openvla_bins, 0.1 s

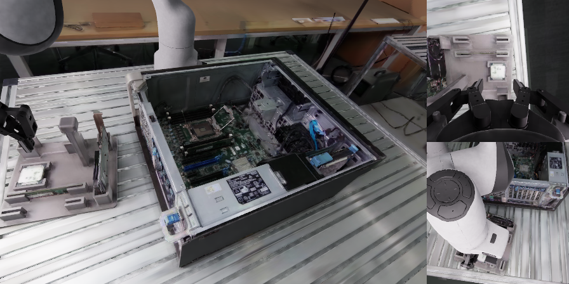R -390 8 411, -15 64 76, -96 10 -27, 56. Camera 492, 15 -64 -75

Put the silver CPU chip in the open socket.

127 130 130 129 128 126 170
